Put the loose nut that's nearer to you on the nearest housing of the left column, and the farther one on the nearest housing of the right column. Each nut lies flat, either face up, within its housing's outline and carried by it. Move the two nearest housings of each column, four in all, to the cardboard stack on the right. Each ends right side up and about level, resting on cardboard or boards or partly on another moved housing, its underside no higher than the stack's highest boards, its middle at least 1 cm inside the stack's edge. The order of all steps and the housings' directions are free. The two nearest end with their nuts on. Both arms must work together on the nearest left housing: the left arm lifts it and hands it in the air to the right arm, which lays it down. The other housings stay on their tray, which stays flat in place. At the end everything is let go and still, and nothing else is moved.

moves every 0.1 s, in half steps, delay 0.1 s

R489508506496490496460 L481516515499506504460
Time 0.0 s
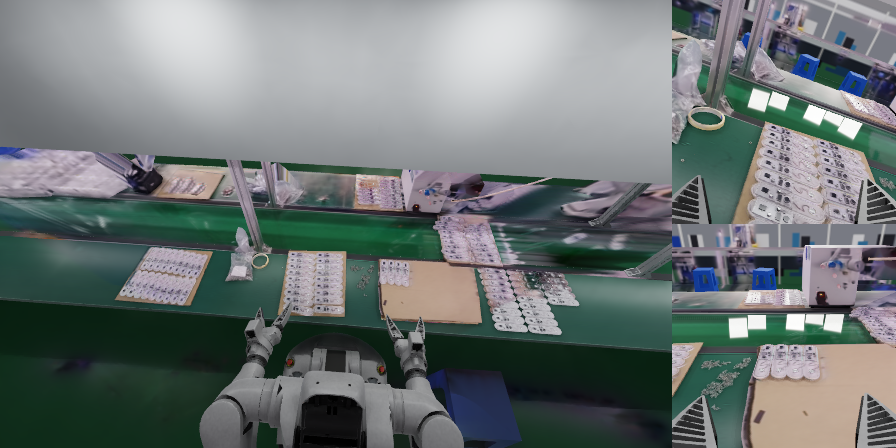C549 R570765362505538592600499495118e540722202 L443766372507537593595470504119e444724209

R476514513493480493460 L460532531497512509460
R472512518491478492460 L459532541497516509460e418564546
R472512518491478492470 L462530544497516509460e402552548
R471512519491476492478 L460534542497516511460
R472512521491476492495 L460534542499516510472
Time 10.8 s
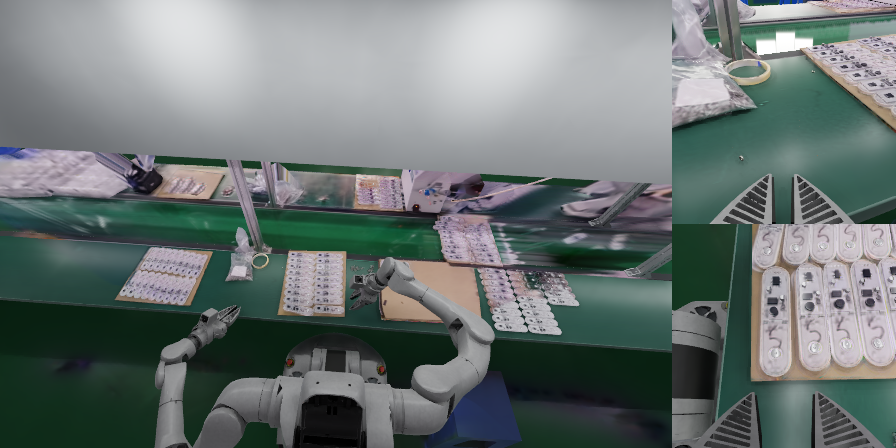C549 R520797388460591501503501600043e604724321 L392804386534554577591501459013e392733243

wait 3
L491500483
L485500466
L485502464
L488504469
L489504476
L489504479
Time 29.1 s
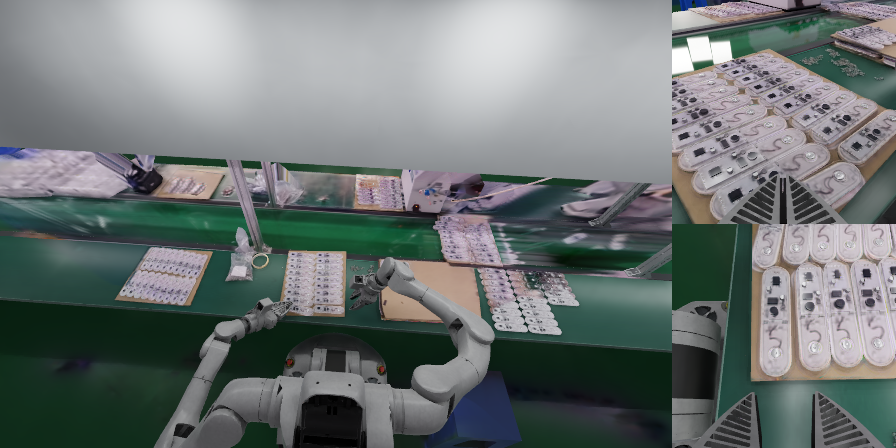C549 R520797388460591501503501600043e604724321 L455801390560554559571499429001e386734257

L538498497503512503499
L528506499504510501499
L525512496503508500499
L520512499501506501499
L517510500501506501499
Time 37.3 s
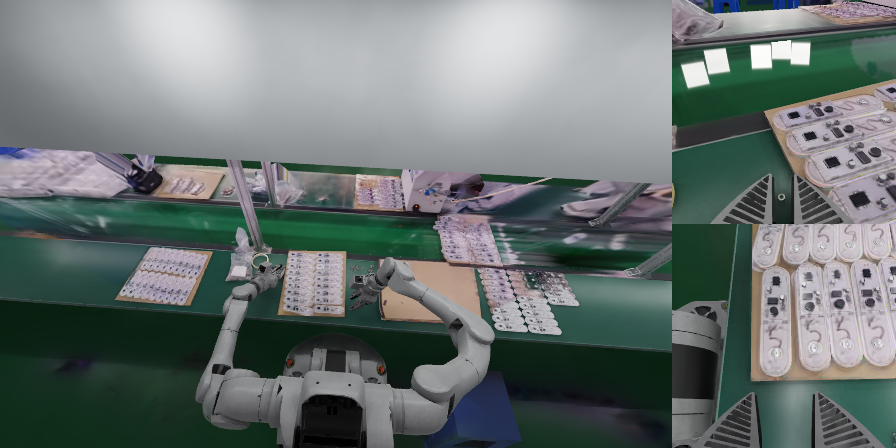C549 R520797388460591501503501600044e604724321 L435811446534554577591501459013e398747297

hold
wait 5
L500504500500500500486
L500504500500500500486
L497478492
L494450483
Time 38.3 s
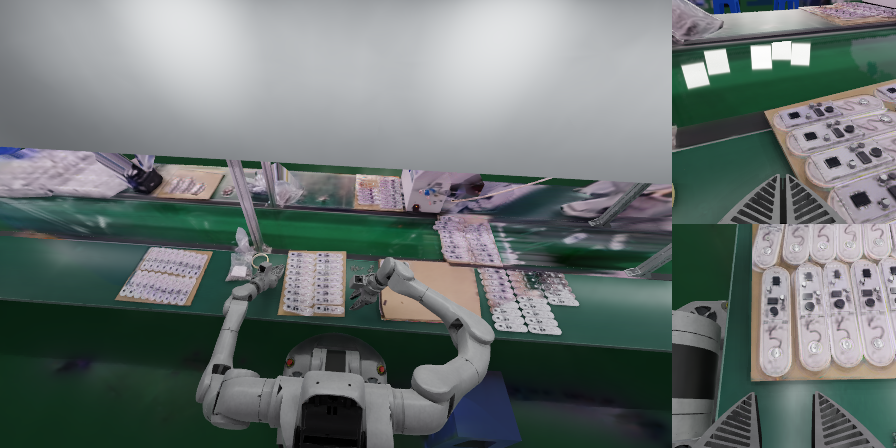C549 R520797388460591501503501600044e604724321 L435810446534553577591501459001e397747297

L492452482
L495472479
L498490487
L501498493
L503500497
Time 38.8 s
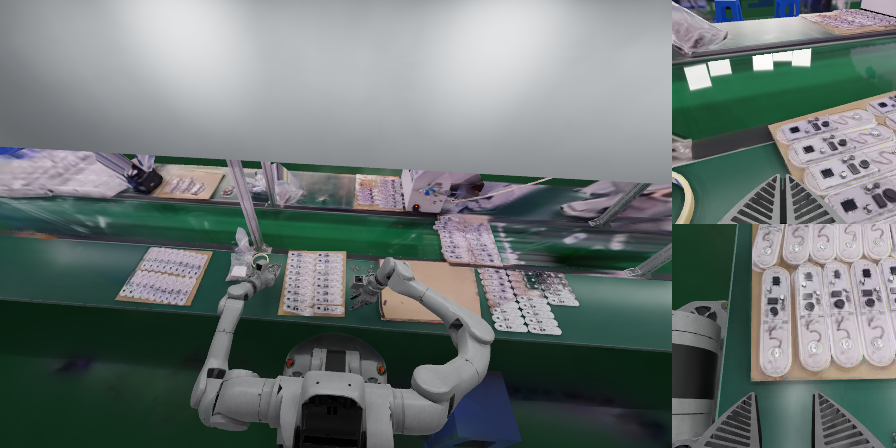C549 R520797388460591501503501600044e604724321 L433802443534553578591502459001e395746293

L503500497
L503500497
L503500497
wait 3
L505500469500506500499
L508498439500514500499
L511504428500518500499
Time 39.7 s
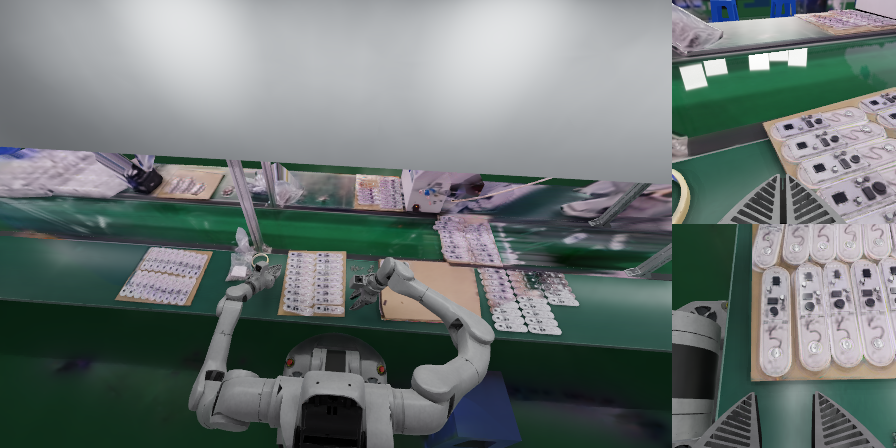C549 R520797388460591501503501600044e604724321 L434802439536553576590501457001e394745291

L509506426500520500499
L511504425499520501499
L509504426499518501499
L512504426500518500499
L513504422500520500499
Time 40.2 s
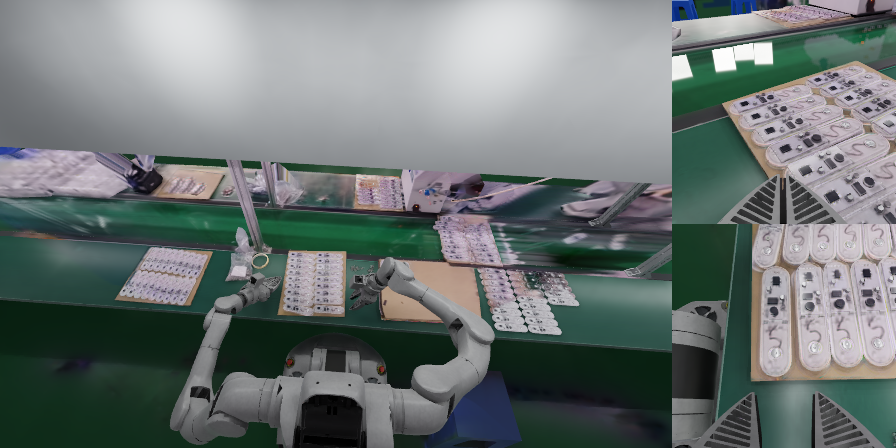C549 R520797388460591501503501600044e604724321 L436801421548553569582501442001e388740279

L515504423500520500499
L522506427499518501499
L532504431499520501499
L535502434500520500499
L544502445500518500499
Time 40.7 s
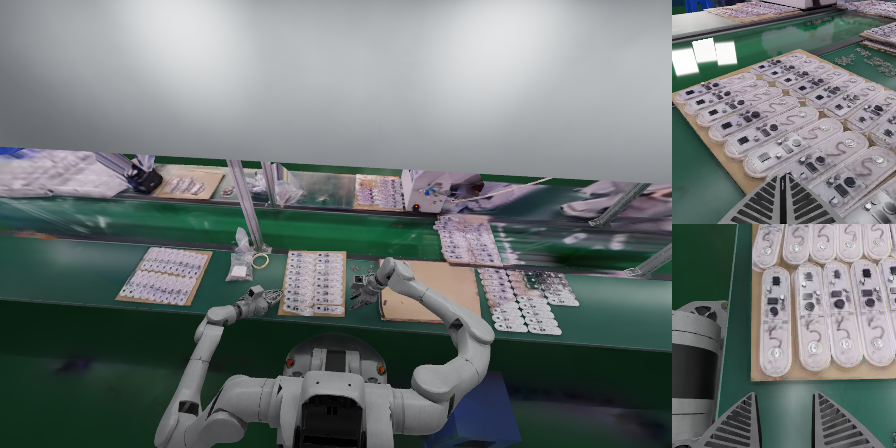C549 R520797388460591501503501600044e604724321 L442802404559554560571500429001e384735270

L555504450500518500499
L558502456501518501499
L563502468501514501499
L569500480500512500499
L565500487501512501499
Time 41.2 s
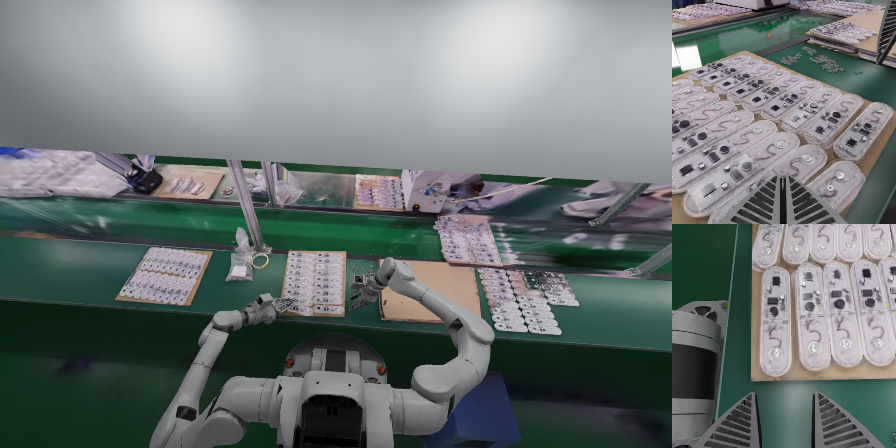C549 R520797388460591501503501600044e604724321 L457802392568553550560500420001e384734268

L565498495501510501499
L568498498501510501499
L567496502501510501499
L567494502503508503499
L568494504504508501499
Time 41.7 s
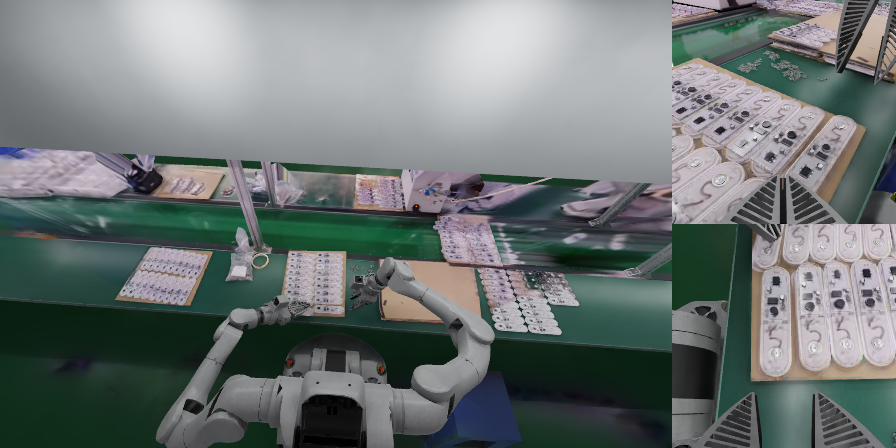C549 R520797388460591501503501600044e604724321 L475802389572554543552499414001e385737274

L568496501503508500499
L567496505501508501499
L567494505501510501499
L560492507504508501499
L538492509
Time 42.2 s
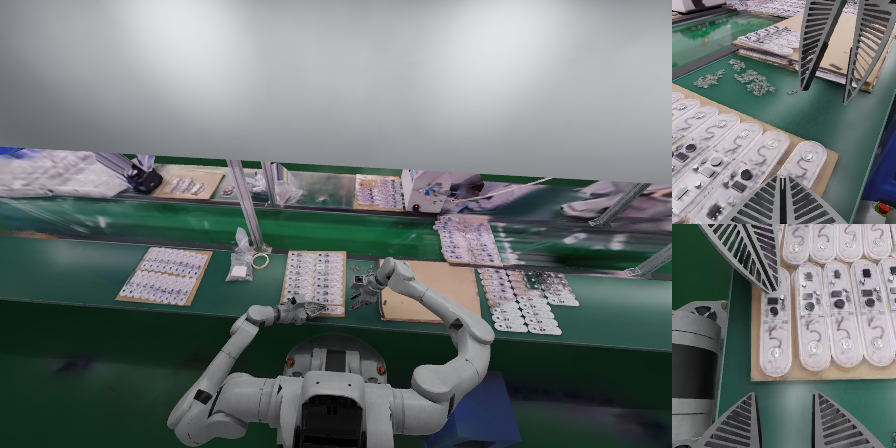C549 R520797388460591501503501600044e604724321 L493803387576554537544499410001e388741281

L530500506503504500499
L528508505
L527508506501504501499
L523504508
L516504507
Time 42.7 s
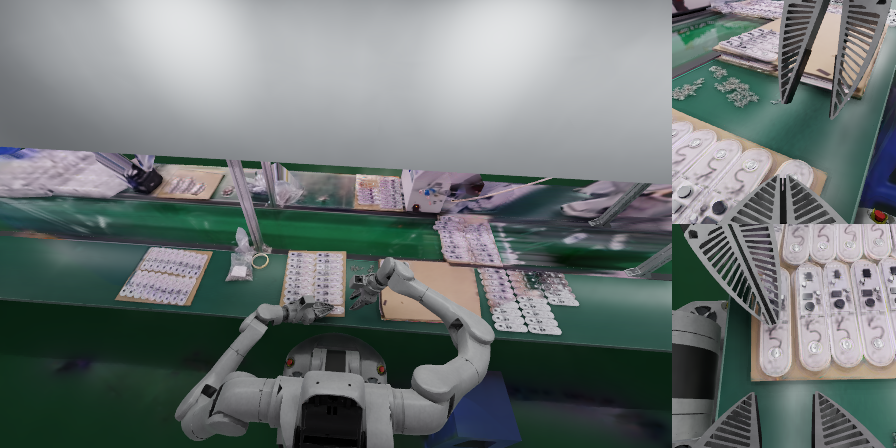C549 R520797388460591501503501600044e604724321 L501804387577554534541500409001e391743286

L511506505503502500499
L509504505
L504504507
L502508504
L500512503
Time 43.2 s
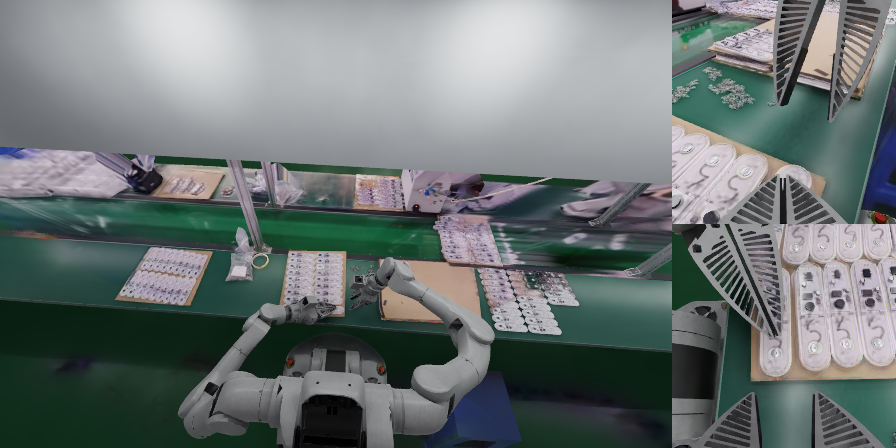C549 R520797388460591501503501600044e604724321 L503805387578553534540500408001e392744287

L500512503
L500508503
L500504503500500500514
L500502503500500500514
L500500503500500500511
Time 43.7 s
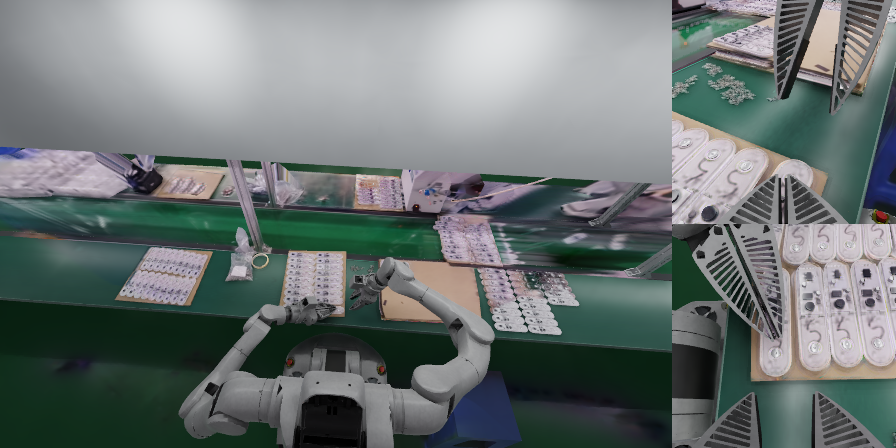C549 R520797388460591501503501600044e604724321 L503807387578553534540500408007e393745287

hold
hold
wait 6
L497470500500500503532
L493442502502502504532
L493442502500502503517
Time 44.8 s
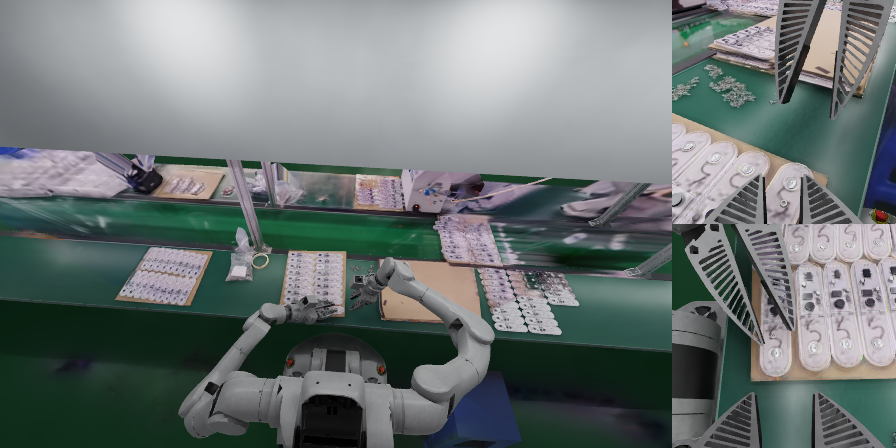C549 R520797388460591501503501600044e604724321 L503803388577554534540501408034e392744288

Re509484503 L467468500498508514500
Re510480504 L441482499497516527500
R503494506 L452486507499510521500
L449492510501510523500
L435502502498516528500
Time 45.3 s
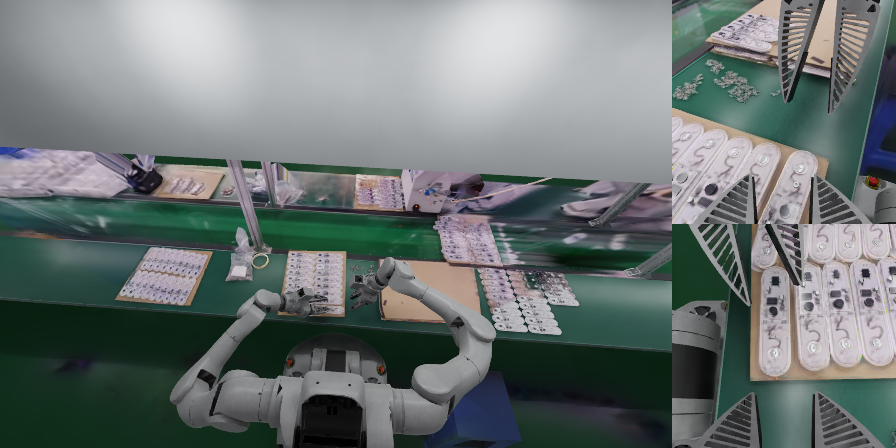C549 R521797388460592501503501600044e605722323 L494797387571566526531504405043e386735296

L448498511501512523500
R487508496498500484500e480478536 L447498513501510523500
R477514492499500469500e450468571 L434502506498514528500
R478494506502500477500 L447498513502510521500
R478492509504500476500 L445494517502510521500
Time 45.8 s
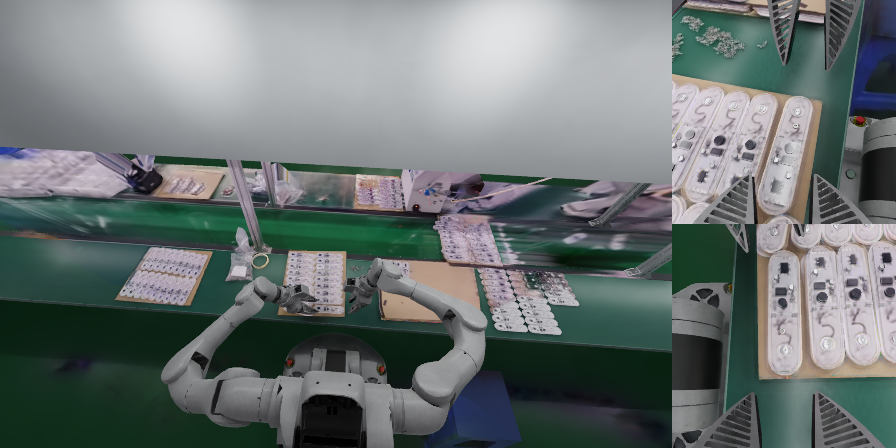C549 R518799386471596499503502600044e599719329 L480799387558580517518507402043e382723307

R480510498499502466500 L432502505498516528500
R479502499499500477500 L448492514502510521500e490436537
R477508503502500477500e433468547 L447490518502510521500e493434537
R483530498500502467500e405468554 L430494513499514530500
R483514503501500479500 L448486523503510520500
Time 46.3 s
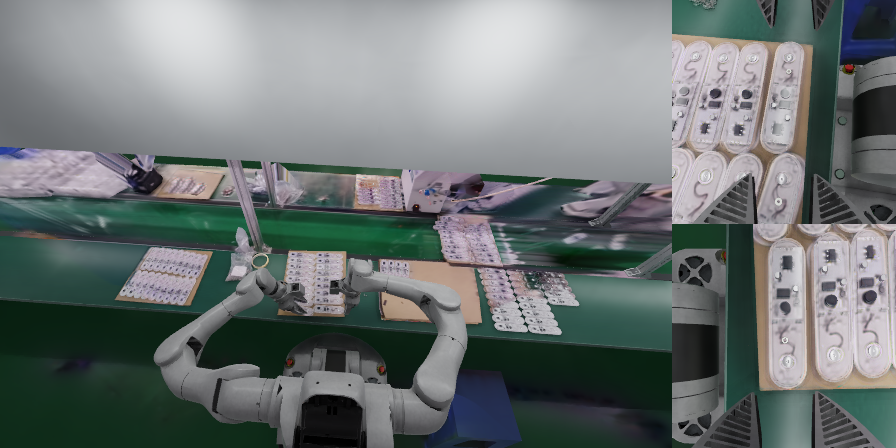C549 R514804385494600498504502600044e585714341 L467801386542591508505506400043e380711315

R487510507501500493500 L453486521503510520500
R503522503 L435498508498516528500e507452537
R506520497 L458490513501510520500e502452530
R504512498 L450476533506510520500
R504506501e500488506 L437490517502514527500
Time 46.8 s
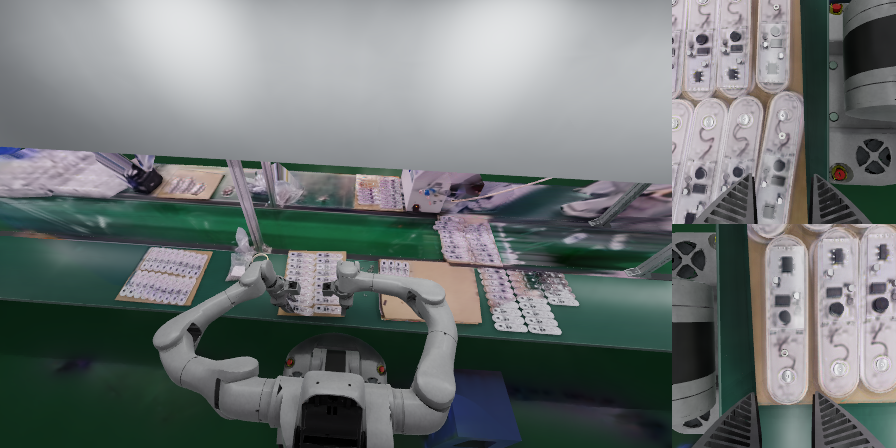C549 R511807385500600499504501600044e576713345 L454801387523597503493505400043e382701323

R504504501e500486506 L456492511499510518500
R504498507 L463482528505508515500
R504500504 L458498518503510517500
L461494521503510517500
L468494519503508514500
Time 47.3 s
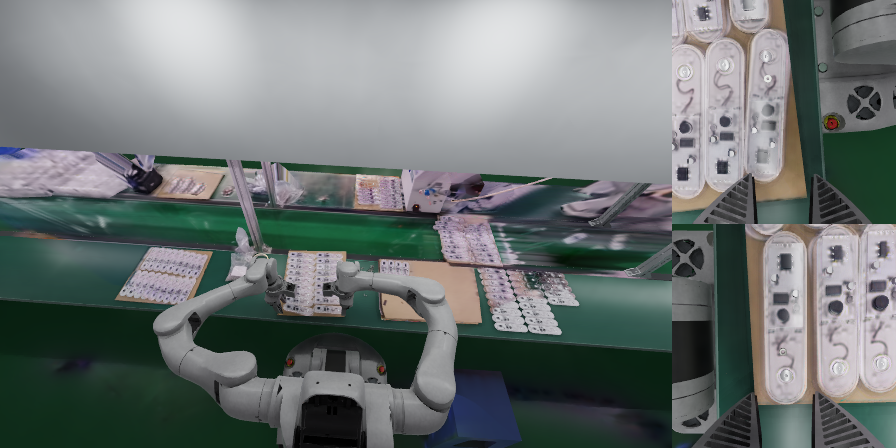C549 R512807386500600499504501600044e576712346 L441804386505600499482500402043e384694329

L485488522504504507500
L498498514
Re500482506 L500512506
Re499480507 L500516503e505482510
R499494507 L499516499e506478511
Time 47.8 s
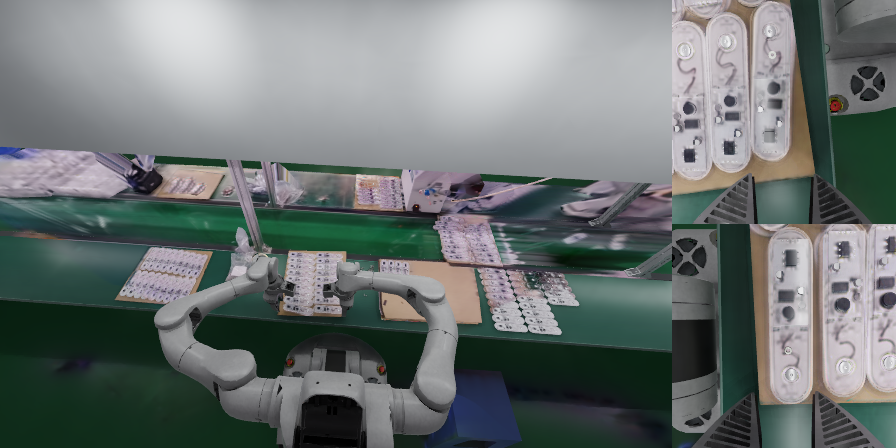C549 R512808385500600498504502600044e576711346 L438805388500600500480500402043e385690332

L502496518
R501502496 L503502511
R500502497 L503510500
L503512497e506486508
Re500482506 L503510494e506486508
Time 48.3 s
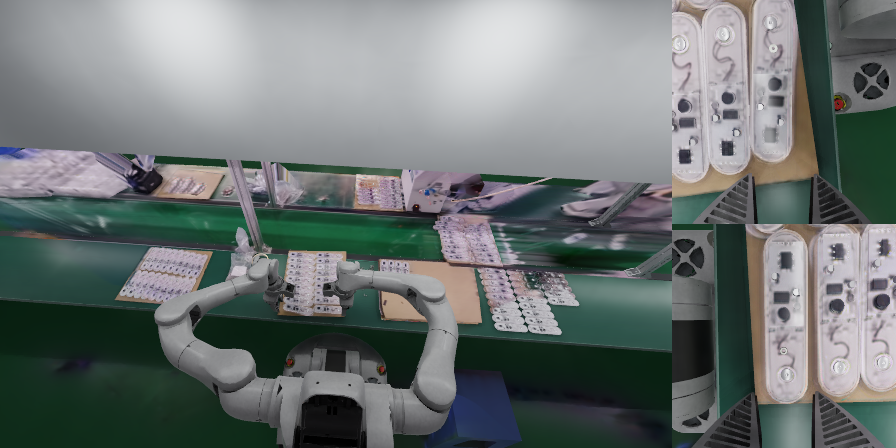C549 R512807386500600499504501600044e576709346 L438808388500600500480500402043e386688333

Re500484506 L505490515
R499494507 L505494510
L503498503
L504498501
L504498501
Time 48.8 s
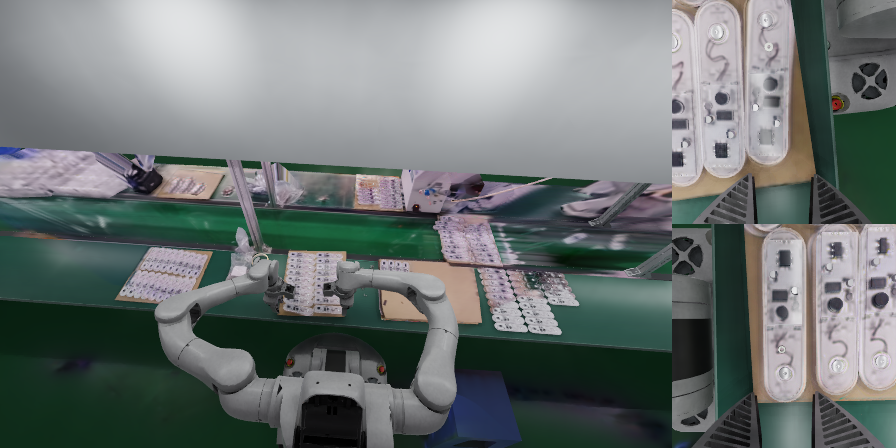C549 R512808386500600499504501600044e576708347 L438808389500600501480501402043e386686334

hold
hold
hold
hold
hold
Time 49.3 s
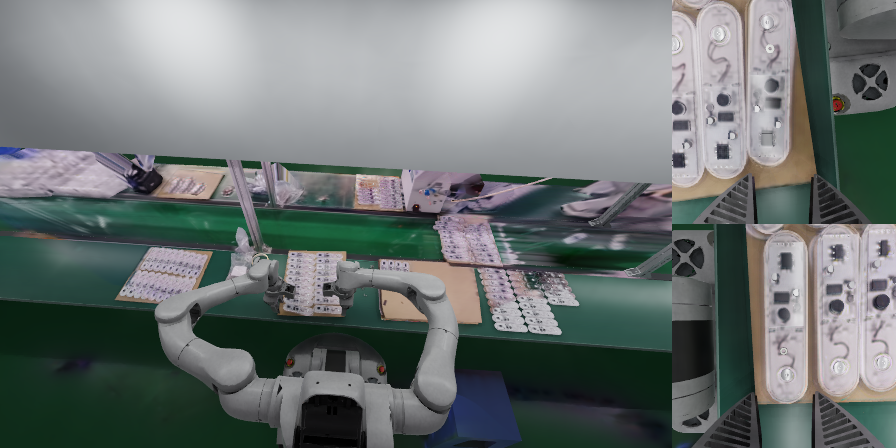C549 R512807386500600499504501600044e576708347 L438808389500600501480501402043e386686334

R503508500
R503514500
R503514500
R501514499
R497508497
R497506494e495486506
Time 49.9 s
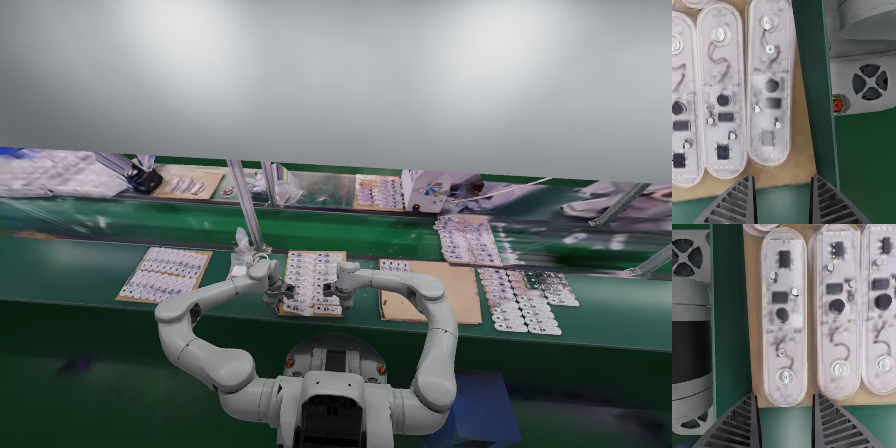C549 R512809386500600499504501600044e576708347 L438808389501600501480501402043e386686334

R500504486e499488504
R500496486503504500500
R501498484501506499500
R502502486499506499500
R496500499e490486507
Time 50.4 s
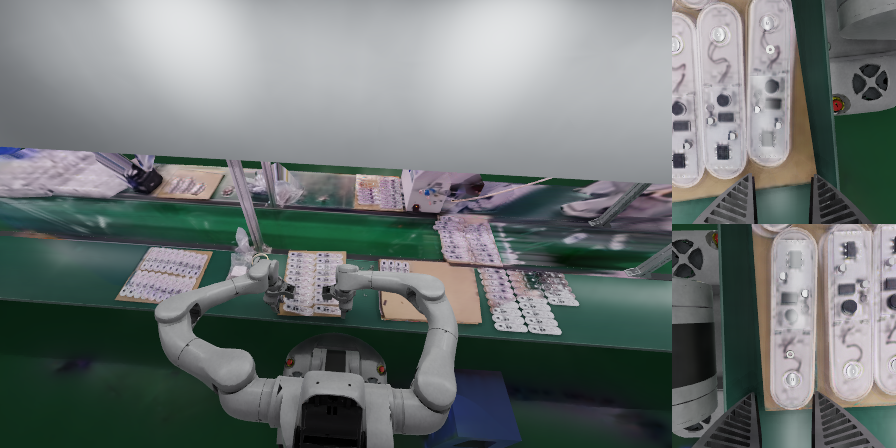C549 R511810383500600500506500600044e576708347 L438808389501600501480501402043e386686334

R489500509500504500500e481478512
R478496518501504499500
R469498512500504500500
R472502504
R477502498500504500500
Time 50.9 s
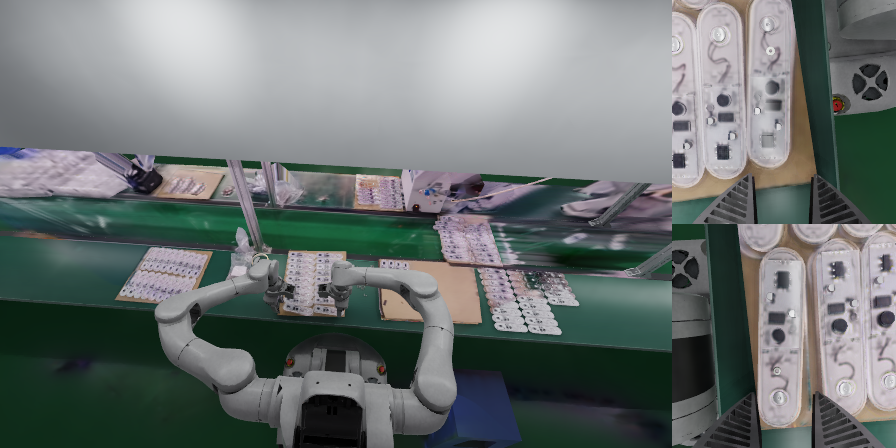C549 R507810385500600500509500600044e571706349 L438808389501600501480501402043e386686334

R487502496e485482508
R497504494e492474509
R499496510501500499481
R499498507500500500481
R500500500500500500491
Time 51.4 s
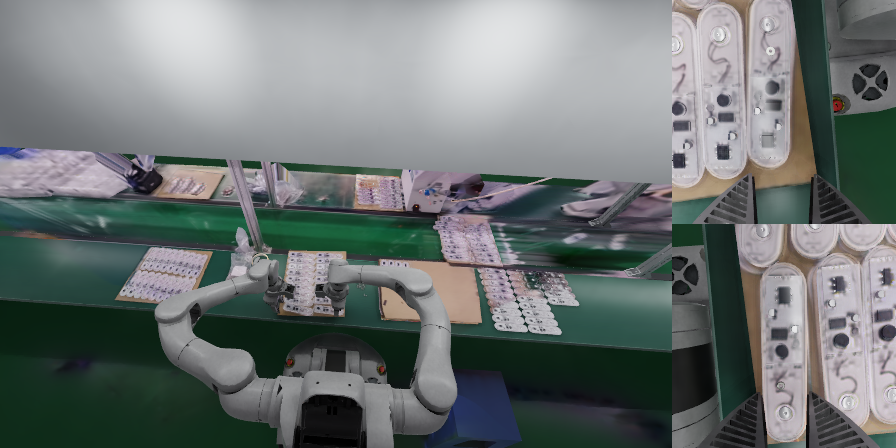C549 R504810385500600499511501599034e568703350 L438808389501600501480501402043e386686334

R501502499500500500492
R501502499500500500492
R510478495
R515454492
R524436498
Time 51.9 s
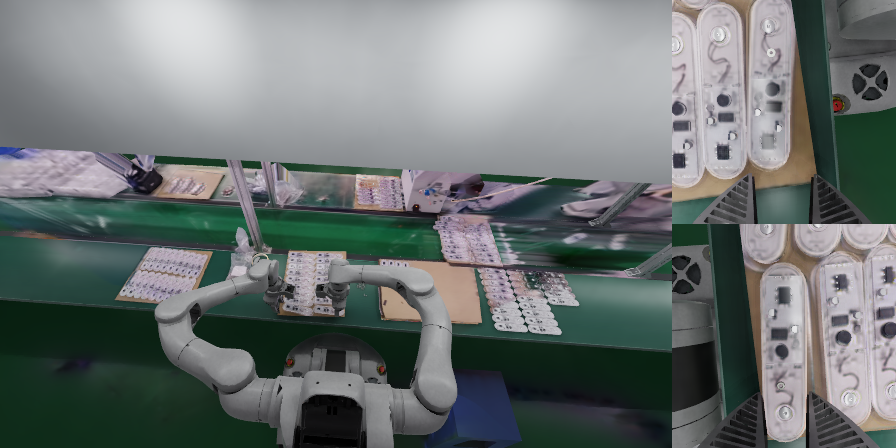C549 R505808384500600499511501599034e569702350 L438808389501600501480501402043e386686334

R533434500e534430505
R524458504e521446504
R508478515
R499496504
hold
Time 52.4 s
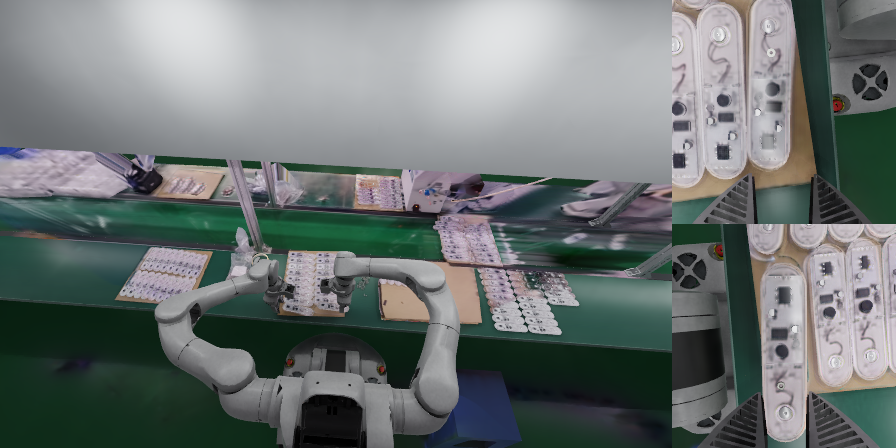C549 R510798384500600499511501599034e575692351 L438808389501600501480501402043e386686334

hold
R528500505
R558500511
R571496515
R571494515500498500490e552454483
R573496513e552452480
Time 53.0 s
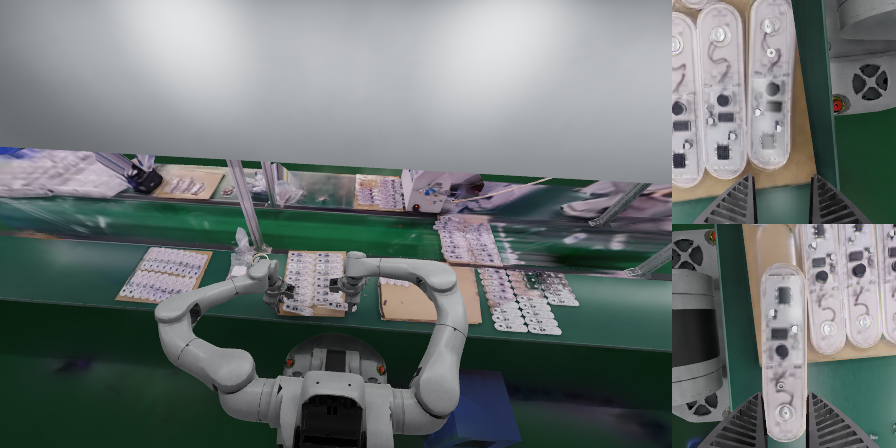C549 R521799385501600498511501599034e583689348 L438808389501600501480501402043e386686334

R564488519
R567490519
R571494515501498501490
R570496514
R570496514
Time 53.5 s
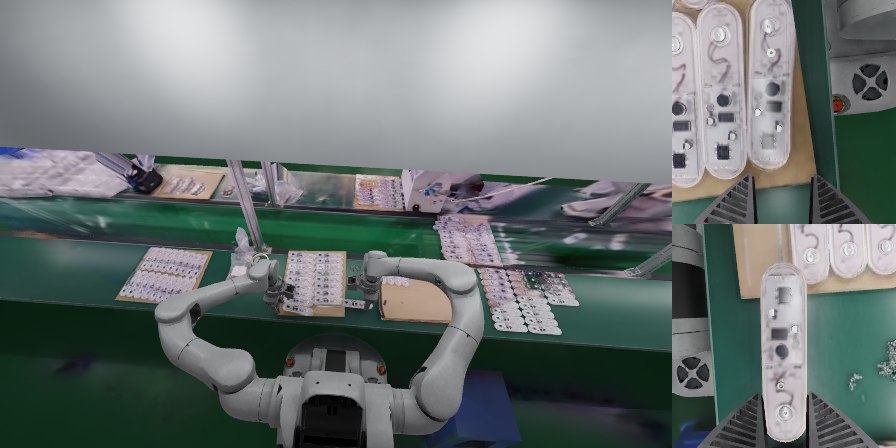C549 R539798388501600499509501600034e595682342 L438808389501600501480501402043e386686334

R570496514
R570494514501498501490
R570494514
R570496514
R570496514
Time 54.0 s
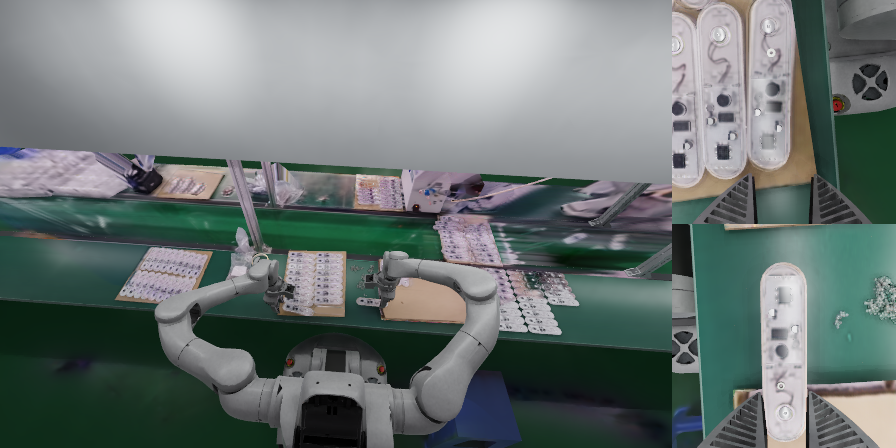C549 R557798390500600499508501600034e605679335 L438808389501600501480501402043e386686334

R571496515501498499490
R574496515e530510468
R571494515e530514468
R570498511
R571500509
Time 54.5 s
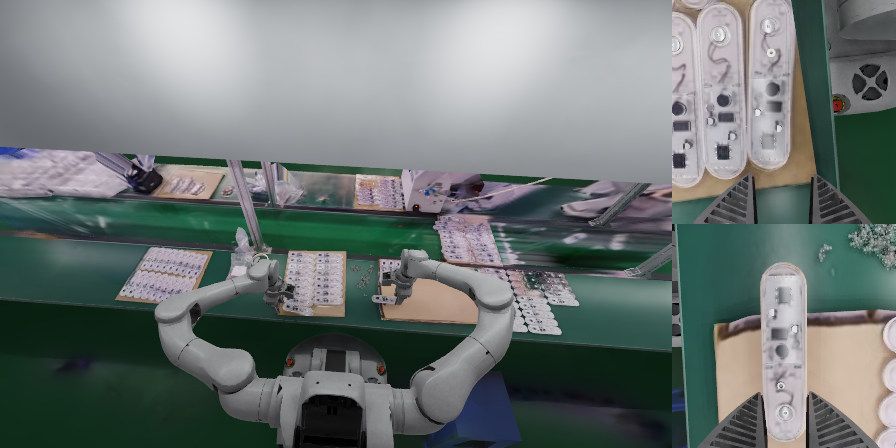C549 R574798393501600499506501600034e612680327 L438808389501600501480501402043e386686334

R572500511500500500490
R573498513
R575498513500498500490
R574498512
R574498512
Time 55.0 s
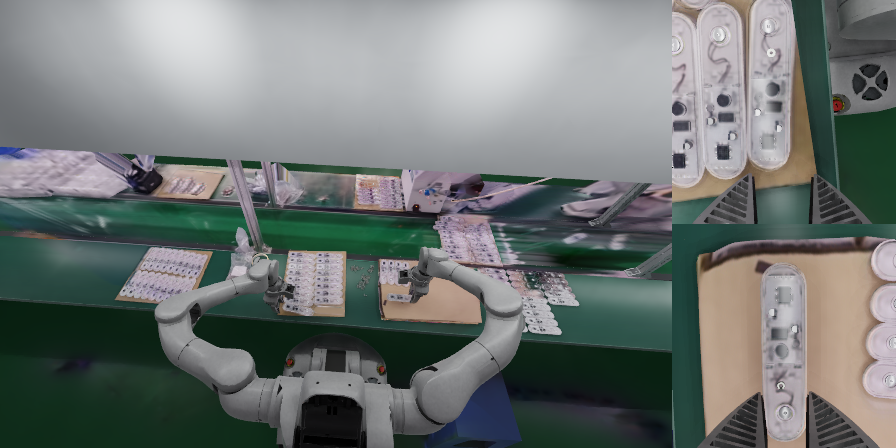C549 R592798396501600499505501600034e616681322 L438808389501600501480501402043e386686334

R575498511
R575500508500498500490
R575502505
R577504506
R575504505
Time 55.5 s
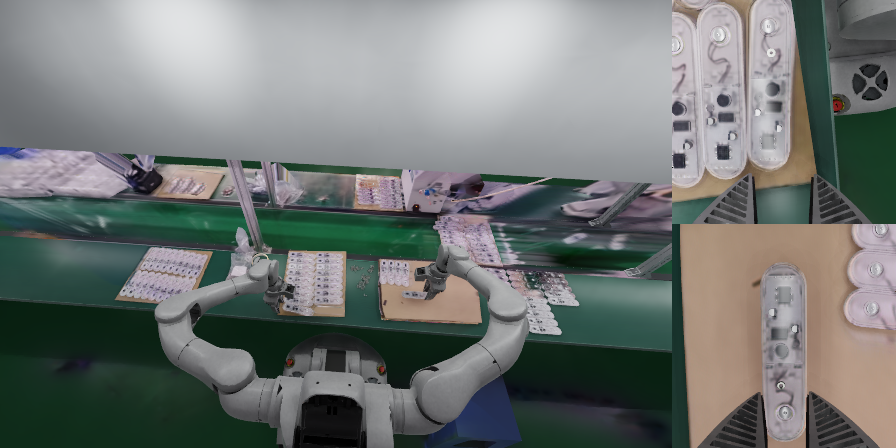C549 R610797399500600500504500600034e618683319 L438808389501600501480501402043e386686334

R545504502
R534508502
R535512503500498500490
R537512505
R530510503
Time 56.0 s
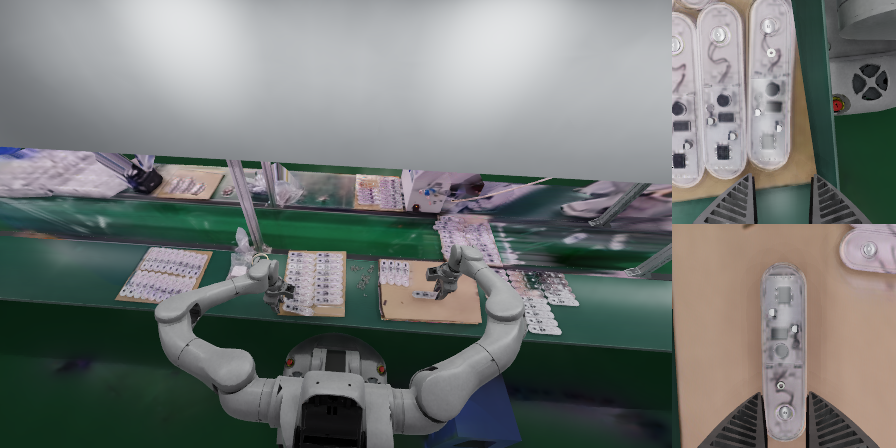C549 R622799400500600500504500600034e618686319 L438808389501600501480501402043e386686334

R524508504
R514506502
R504510501
R499512501
R497512503
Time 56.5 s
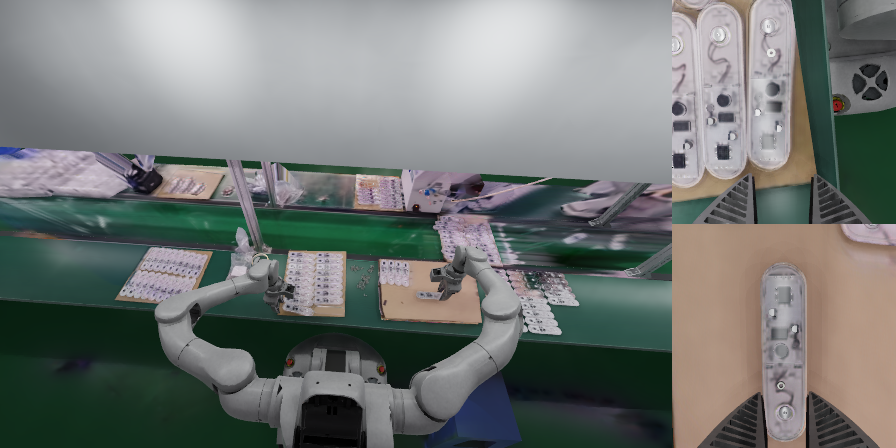C549 R626801400501600499504501600034e617688320 L438808389501600501480501402043e386686334

R496512504
R497512503
R497512503
R497508503e495496509
R496502504500498500514e496492507
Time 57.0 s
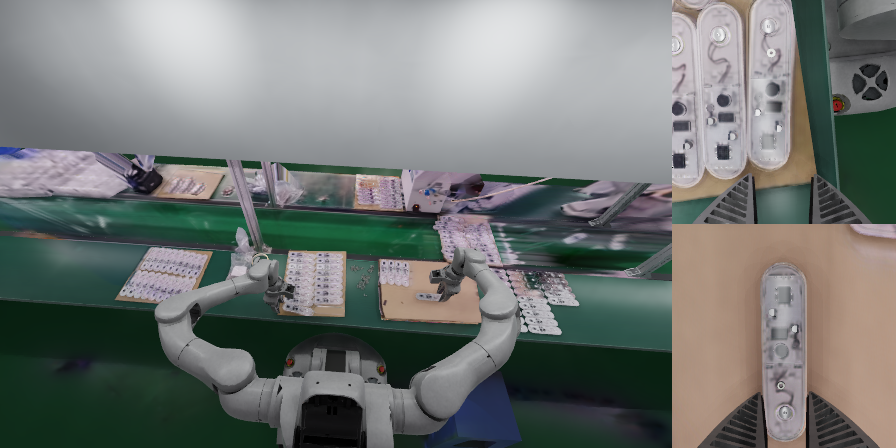C549 R626804400500600499504501600034e617690321 L438808389501600501480501402043e386686334

R500496506500498500512
R499498504500500500509
R500500500
hold
hold
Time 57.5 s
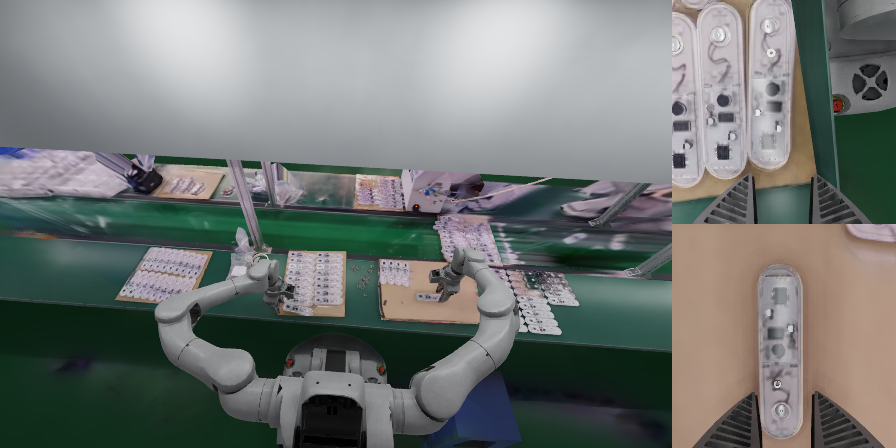C549 R626804401500600499503501600043e616688322 L438808389501600501480501402043e386686334

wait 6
R489470500
R479442499
R458454501
R442482500
R435498496
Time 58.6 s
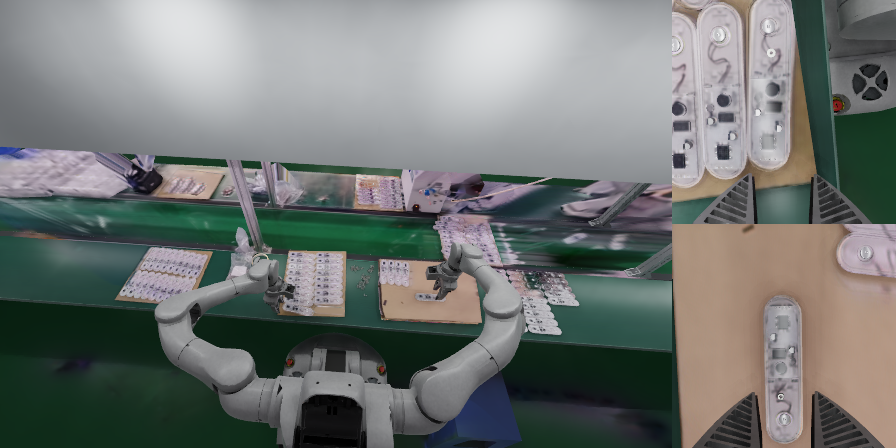C549 R619797400500600499504501600043e617684321 L438808389501600501480501402043e386686334

R432500496
R429502496
R431502498
R429502499
R426500502
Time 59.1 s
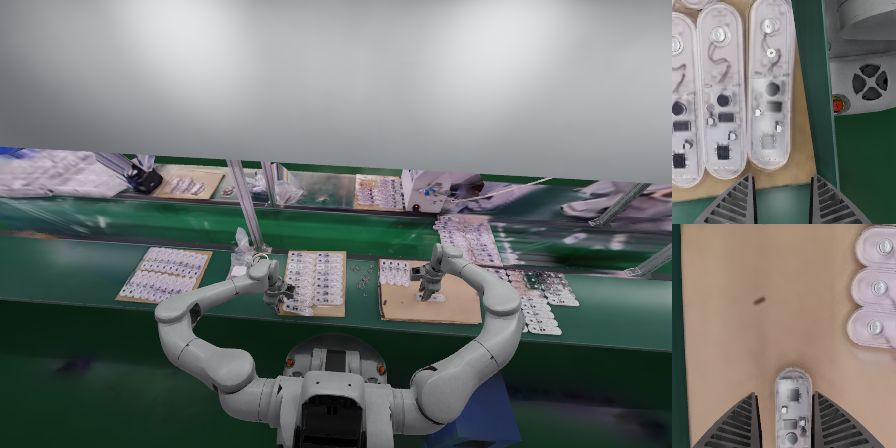C549 R602798399500600498504502600043e616681322 L438808389501600501480501402043e386686334

R428500501
R428500501
R426502499
R428504498
R429506496e482512522
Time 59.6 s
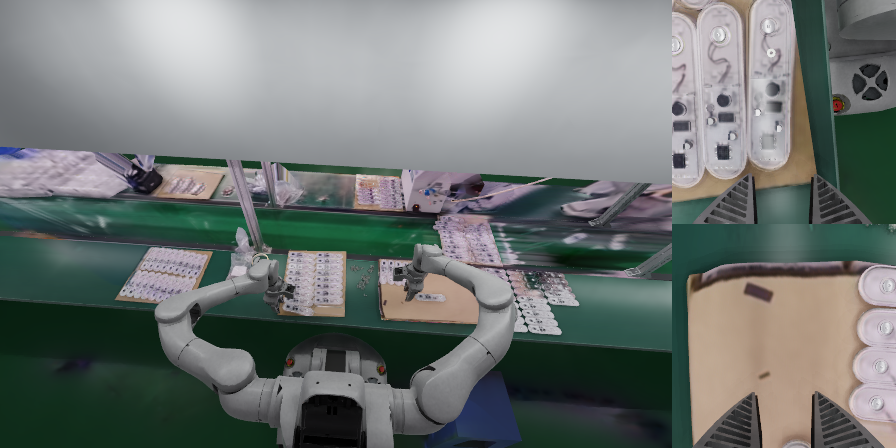C549 R583798399500600499504501600043e612679327 L438808389501600501480501402043e386686334

R426506496e481516523
R432510491
R430508492
R426506496
R429506496
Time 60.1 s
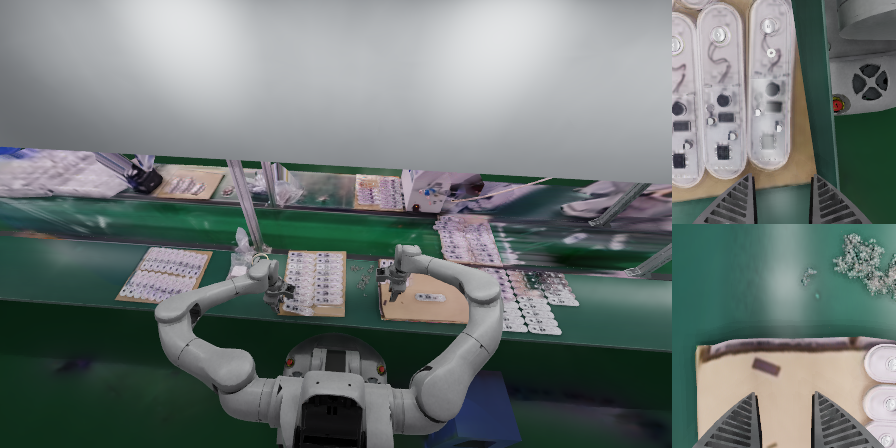C549 R565798398500600499504501600043e606681334 L438808389501600501480501402043e386686334

R429508494500496500500
R428506495
R428506495
R429506496e461528527
R429508496e458530527
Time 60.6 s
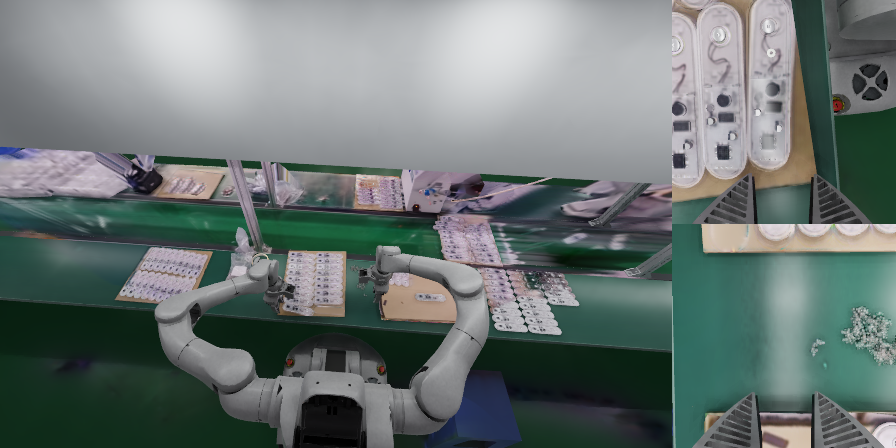C549 R547799398500600499503501600043e597683341 L438808389501600501480501402043e386686334

R435512491
R431508495
R428506498
R429508496
R433508498
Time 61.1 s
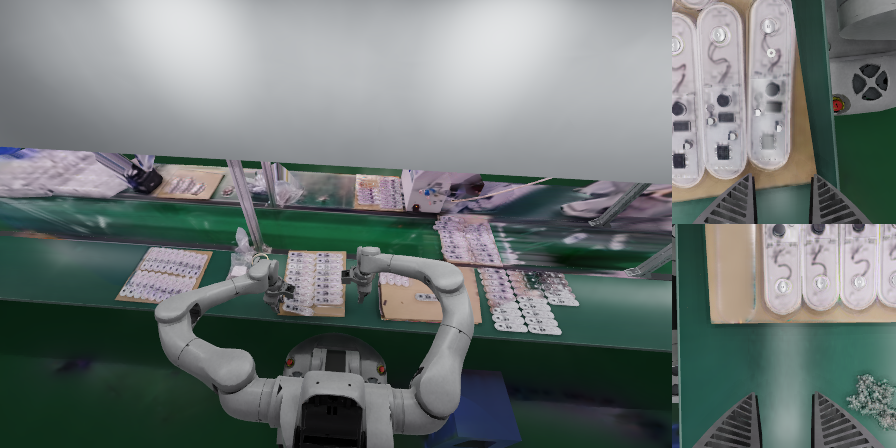C549 R529800397500600499503501600043e586688347 L438808389501600501480501402043e386686334

R441508499
R450508500
R460508498
R467506500
R482512502
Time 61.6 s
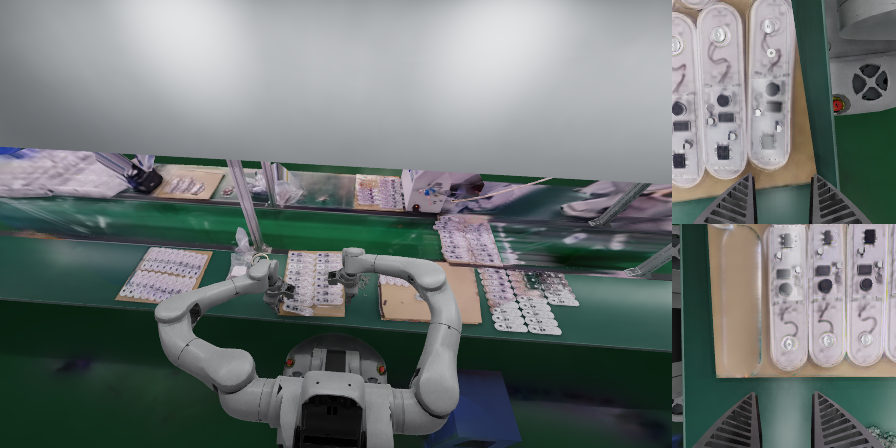C549 R516802396500600499503501600043e576692350 L438808389501600501480501402043e386686334

R492516503
R496516502
R496516502
R496514504
R496512504
